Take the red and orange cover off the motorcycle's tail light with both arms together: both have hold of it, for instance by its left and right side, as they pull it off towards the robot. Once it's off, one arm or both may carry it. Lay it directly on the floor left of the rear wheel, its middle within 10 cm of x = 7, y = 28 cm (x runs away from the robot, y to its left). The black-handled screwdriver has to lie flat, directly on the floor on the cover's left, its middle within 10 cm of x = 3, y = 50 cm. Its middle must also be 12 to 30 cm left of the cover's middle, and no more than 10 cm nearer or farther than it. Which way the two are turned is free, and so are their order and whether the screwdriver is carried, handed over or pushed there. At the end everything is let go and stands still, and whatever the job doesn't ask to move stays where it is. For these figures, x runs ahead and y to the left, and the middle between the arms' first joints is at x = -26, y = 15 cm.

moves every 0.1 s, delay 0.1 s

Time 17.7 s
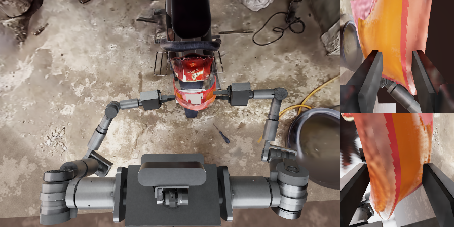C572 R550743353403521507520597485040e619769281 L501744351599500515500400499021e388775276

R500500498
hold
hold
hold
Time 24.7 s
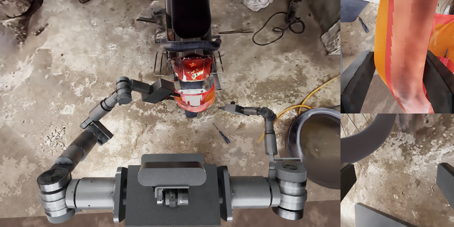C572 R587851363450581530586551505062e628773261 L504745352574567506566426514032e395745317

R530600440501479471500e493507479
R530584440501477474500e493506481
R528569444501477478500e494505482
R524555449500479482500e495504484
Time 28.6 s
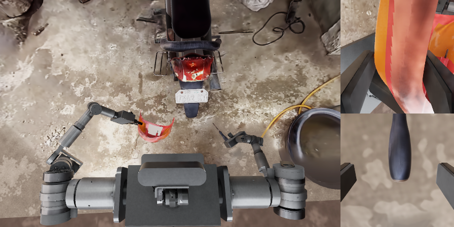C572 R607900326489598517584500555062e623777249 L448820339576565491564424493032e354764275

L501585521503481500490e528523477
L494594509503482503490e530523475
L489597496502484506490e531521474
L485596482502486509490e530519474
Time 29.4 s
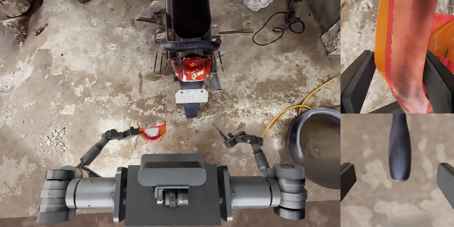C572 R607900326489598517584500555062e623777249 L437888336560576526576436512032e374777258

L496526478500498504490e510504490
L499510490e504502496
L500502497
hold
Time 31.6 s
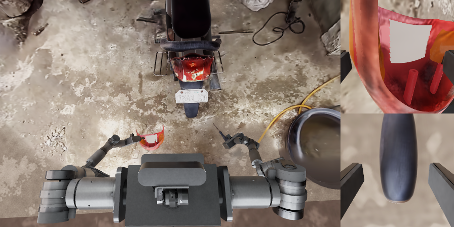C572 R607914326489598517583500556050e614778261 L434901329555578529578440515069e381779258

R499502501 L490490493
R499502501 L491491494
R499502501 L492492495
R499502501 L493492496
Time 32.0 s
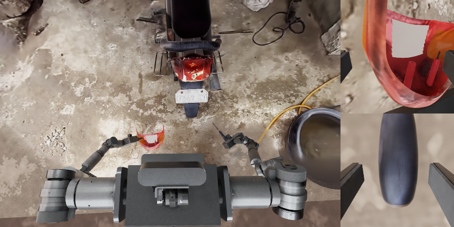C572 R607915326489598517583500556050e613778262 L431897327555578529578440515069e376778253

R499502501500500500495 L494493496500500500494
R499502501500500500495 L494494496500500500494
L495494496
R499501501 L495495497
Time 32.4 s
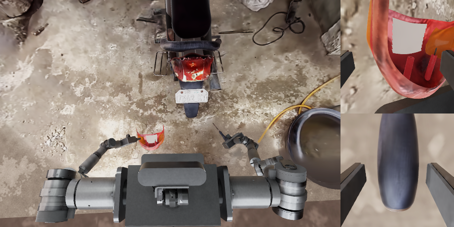C572 R607916327489598517583500556046e612778264 L429894326555578529578440515064e372778249

L496495498
R499501500 L496496498
L496496498
R499501501 L497497498
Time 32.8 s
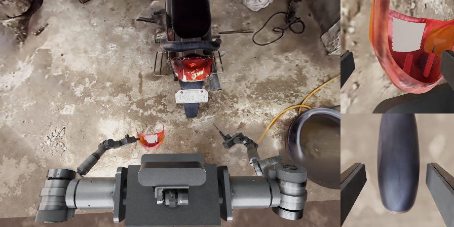C572 R607916327489598517583500556046e611778264 L428892325555578529578440515064e370777247

L497497498
L498497498
R500501500 L498498499
L498498499
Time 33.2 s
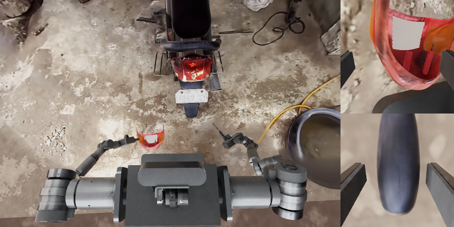C572 R607916327489598517583500556046e611778265 L427891325555578529578440514064e369777245

L498498499
R499500501 L498498499
L498498499
R500501500 L498498499
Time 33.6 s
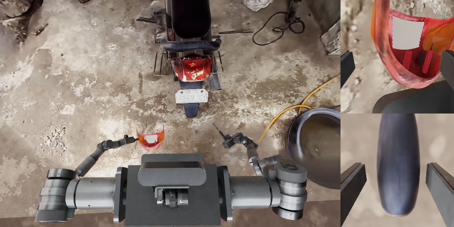C572 R607916327489598517583500556046e611778265 L426890325555578529578440514064e368777245

L498499499
L498499499
R500501500 L499498499
L499498499
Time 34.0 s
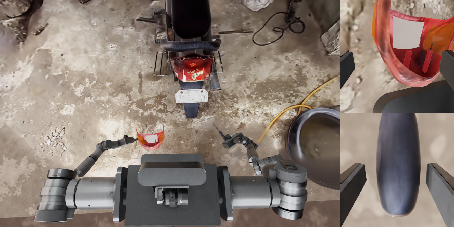C572 R607917327489598517583500556046e610778266 L426889324555578529578440514064e367777244

L498498499
R500500501 L498498499
L498499499
R500501500500500500460
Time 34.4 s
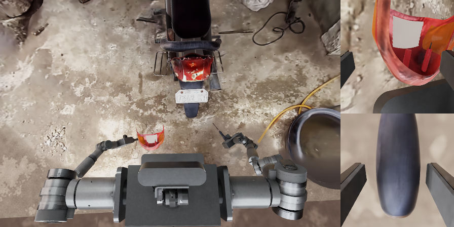C572 R607917327489598517583500556046e610777266 L425889324555578529578440514064e367776243

R500501500500500500460
R499500500500500500470
R500500500500500500470
R500500500500500500470
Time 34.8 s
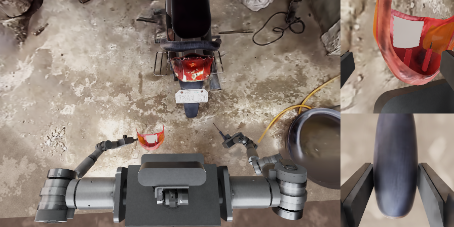C572 R607917327489598517583500556031e610777266 L425889324555578529578440514064e366776243

hold
hold
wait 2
R498489495 L511489498500501499500
R496478490 L522478497500501498500
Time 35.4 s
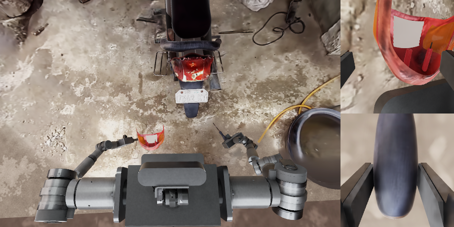C572 R606916328489598517584500555031e611778265 L425888324555578528578440515064e366776242

R491473485499500503490 L527473496500501497500
R482471485498502506490 L528473495500501497500
R473470488497504509490 L528473496500501497500
R468470489497505511490 L528474496
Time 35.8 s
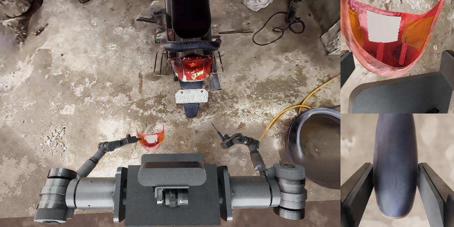C572 R597903322481597515585509552031e619778249 L436876322558576527576437514064e368777236

R466469491497506511490 L528474496500501498500
R465469490497506511490 L529473496500502497500
R464469491497505511490 L528473497500502497500
R464469491497505511490 L528473497501501497500
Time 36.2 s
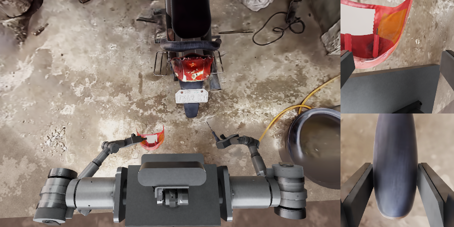C572 R583891319467594513586524544031e621778242 L446866321561575526575435512064e372778232

R464469491497506512490 L528472496501501497500
R464469490496506512490 L528473495500501497500
R464469490496506511490 L528473497500501497500
R463469491497506511490 L529473497500501497500
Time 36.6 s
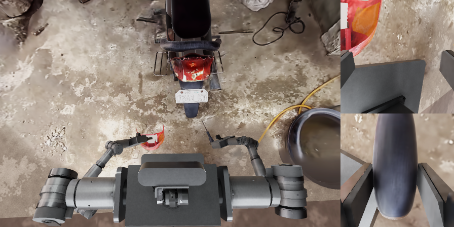C572 R567876315452587511584543533031e620778235 L458854319564572525572432511064e377779229

R463469491497506512490 L529472497500501497500
R463469491497506512490 L529472497500501497500
R463469490496506512490 L528472497
R462468490496506512490 L528472497500501497500
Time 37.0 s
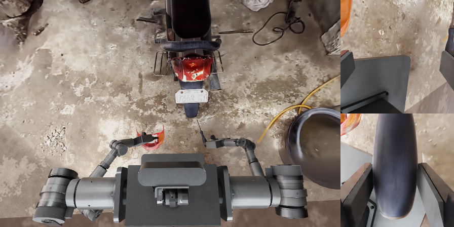C572 R553865312440579512579556525031e617778230 L468845318566571524571430510064e383780228

R462468491497506511490 L529472497500501496500
R462468490497505511490 L528473497500501497500
R462469490497505512490 L529472497500501497500
R462469491496506512490 L529471497500501497500
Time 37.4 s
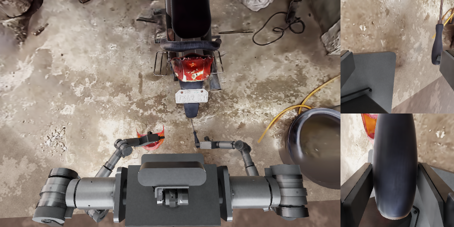C572 R535850308427567514568572514031e611778223 L481832316570568523568427509064e392781227

R462468490496506512490 L528471497500501497500
R462468490497506512490 L528472497500501497500
R462468490496506512490 L528472497501501497500
R462468490496506512490 L529471498501501497500e512501508
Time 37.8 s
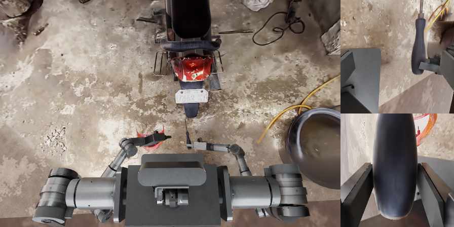C572 R522838305419556517557582505031e605778217 L490823315572566522566425508064e398782228

R477481494498503507490 L518482499e503501508
R493495497 L505495500
hold
hold
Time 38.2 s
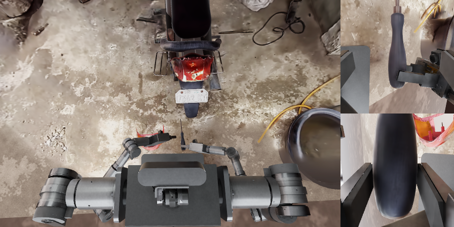C572 R513831303415549519550587501031e600777213 L497817313574564521564424508064e401782229

hold
R491492497
R482484495
R478481494
R478481494
R478481494
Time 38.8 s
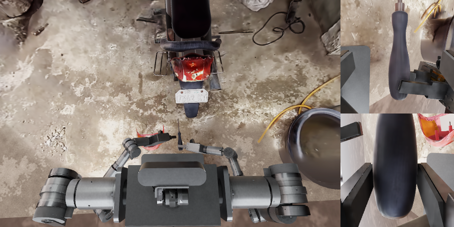C572 R508826302415549520550586500031e597777212 L497817313574564521564424508064e401782229

R478481494
R478480494
R478480494
R486488496
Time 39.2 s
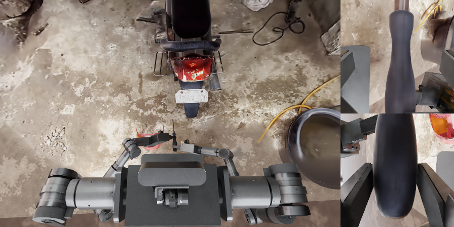C572 R499818300415549520550586500031e593777210 L497817313574564521564424508064e401782229

R495496498
hold
hold
hold
L500499500500500500460
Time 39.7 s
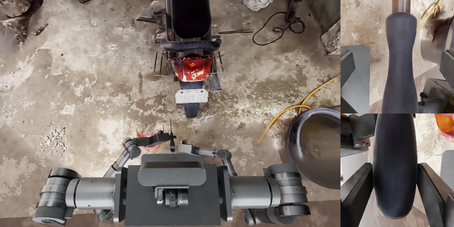C572 R496816299415549520550587500031e591776209 L497817313574564521564424508064e401782229

L500500500500500500460
L500500500500500500460
L500500500500500500472
L500500500500500500482
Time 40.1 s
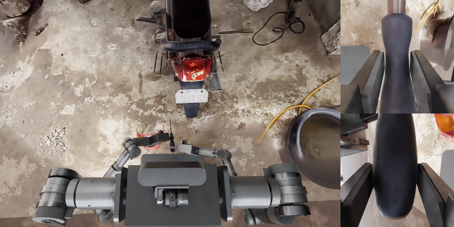C572 R496816299415549520550587501031e591776209 L497817313574564521564424508019e401782229

L500500500500500500483
L500500500500500500483
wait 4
R500500500500500500530
R499500500500500500530
R500500500500500500522
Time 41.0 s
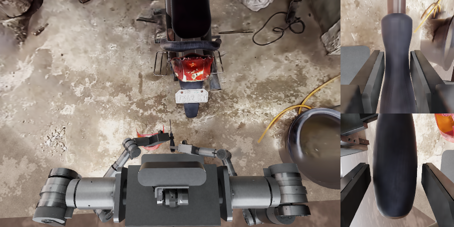C572 R496816299415549520550587501050e591776209 L497817313574564521564424508018e401782229

hold
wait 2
R512489497
R525478494
R532476493
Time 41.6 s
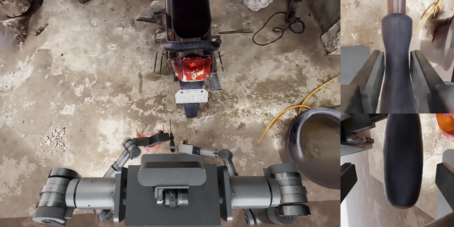C572 R499813298415549519550587501061e593776208 L497817313574564521564424508018e401782229

R532477493
R532477493
R532476493
R519487496
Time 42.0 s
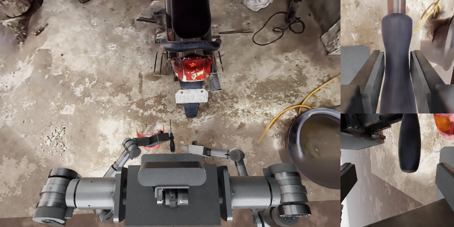C572 R511802295415549519550587501061e601774205 L497817313574564521564424508018e401782229

R506498499
hold
hold
L497507501500500501490e499500501
L486530502499500506490e493500503
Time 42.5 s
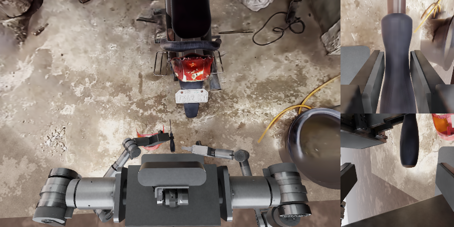C572 R515800294415549520550587501061e604774204 L496818313574564521564424508018e400782229

L469559504499501513490e485501507
L450582505500502519490e478500510
L430597505500502524490e473500512
L410604502499503526490e469498514
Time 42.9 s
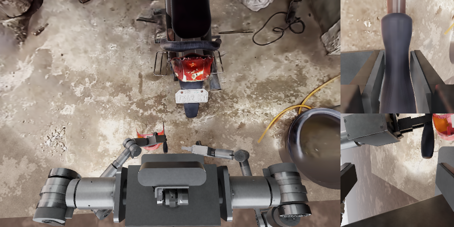C572 R515800294415549520550587501061e604774204 L477849315555581519582443507018e393782233

L392603501498504527490e467497516
L377594499498503528490e467496516
L372579496498503526490e469495515
L376563493497503523490e471494514
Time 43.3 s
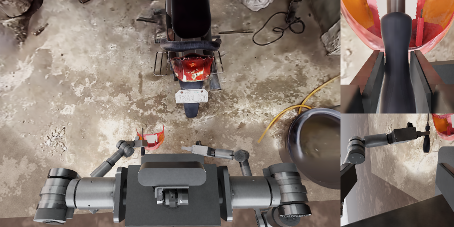C572 R515800294415549520550587501061e604774204 L436884315526595516596473504018e382781238

L390546492497502520490e476494513
L414530493497502515490e482495510
L448516495498501509490e489497507
L479505499499500504490e496499503
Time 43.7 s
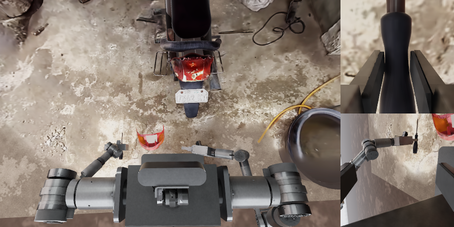C572 R515800294415549520550587501061e604774204 L396902311501599511600498501018e373779242

L496500500
L500500501
hold
hold
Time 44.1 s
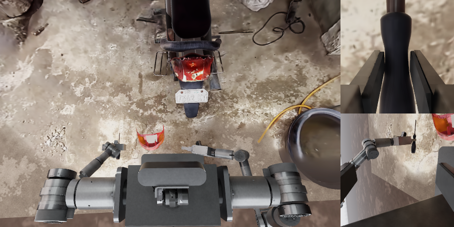C572 R515800294415549520550587501061e604774204 L392902312499599511600501501018e372778243

hold
L503505500500500500507
L506511501
L505508501
L505507501
L504509501
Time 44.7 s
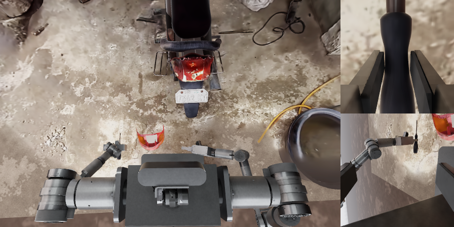C572 R515800294415549520550587501061e604774204 L394906312499599510600501501019e374779245

L505509502
L505508502
L505507501
L504507501
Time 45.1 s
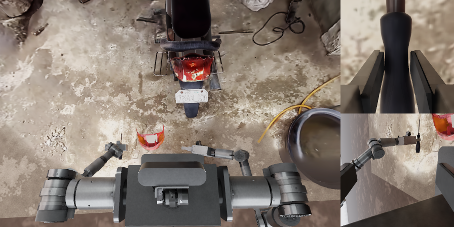C572 R515800294415549520550587501061e604774204 L395909312499599510600501501019e377780247

L503506501
L503506501
L503505501
L503504501
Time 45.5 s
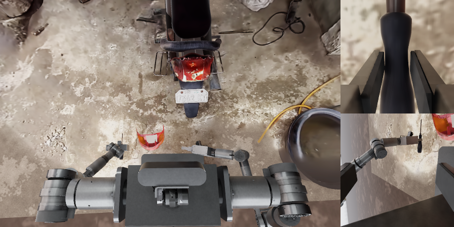C572 R515800294415549520550587501061e604774204 L396912312499599510600501501019e379780249

L502504501
L502504501
L502504501
L502503501
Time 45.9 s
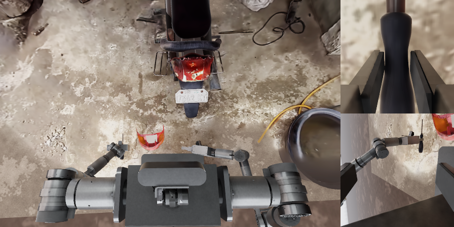C572 R515800294415549520550587501061e604774204 L397913313499599510600501501019e381780250

L502502501
L502502501
L501503500
L501503500
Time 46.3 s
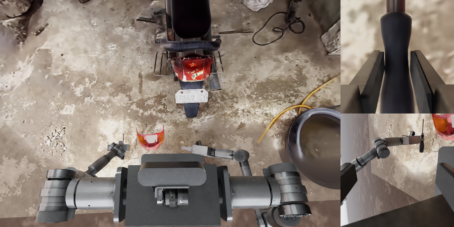C572 R515800294415549520550587501061e604774204 L398915313499599510600501501019e382780252

L501502501
L501502501
L501502500
L501502500
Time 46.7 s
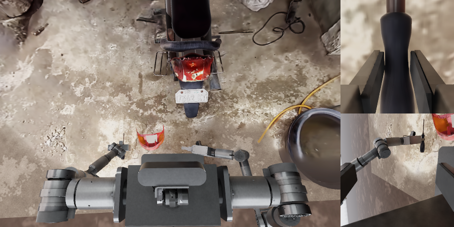C572 R515800294415549520550587501061e604774204 L398916313499599510600501501019e383780253

L501502501
L501502501
L502502501
L502502500
